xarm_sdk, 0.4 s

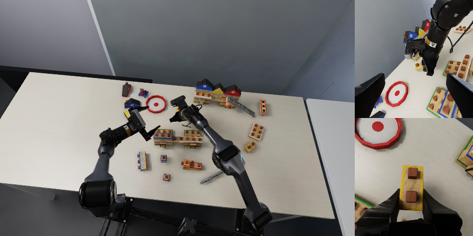R 489 56 78, 48 18 -86, 49 -87 9, 31. L 358 191 236, 71 -64 -29, -70 -60 -39, 97. Camera -120 43 1056, 51 3 -86, 10 -99 3
right.set_servo_cartesian([489.3, 56.2, 78.4, 174.0, -30.3, 32.6])
right.set_gripper_position(272)
left.set_servo_cartesian([357.6, 191.2, 236.3, -126.6, -61.2, -99.1])
left.set_gripper_position(846)

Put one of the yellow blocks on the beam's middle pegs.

right.set_servo_cartesian([454.0, 46.2, 100.0, 177.6, -27.3, 50.7])
right.set_gripper_position(175)
left.set_servo_cartesian([357.7, 191.2, 236.5, -126.6, -61.1, -99.1])
left.set_gripper_position(847)
